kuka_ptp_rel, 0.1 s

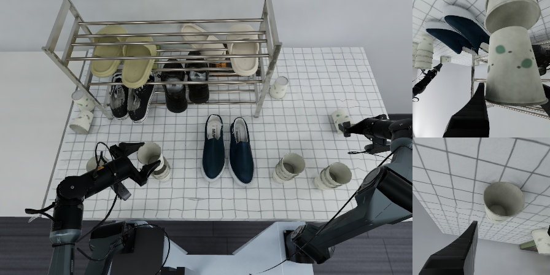R joints -41 114 -83 33 43 108, 416 -531 100, 56 3 -83, -21 97 -10, 99. L joints 12 46 -35 -58 57 -105, 219 188 236, 63 -58 -51, 67 74 -2, 71. Camera 1 -4 869, 41 3 -91, 4 -100 -2

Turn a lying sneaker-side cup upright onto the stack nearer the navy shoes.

R: PTP_REL {A1 -0.03, A2 -0.02, A3 0.03, A4 0.08, A5 -0.03, A6 -0.07}
R: GRIP(99.3)
L: PTP_REL {A1 -0.23, A2 -0.04, A3 -0.03, A4 0.10, A5 -0.19, A6 -0.19}
L: GRIP(70.2)
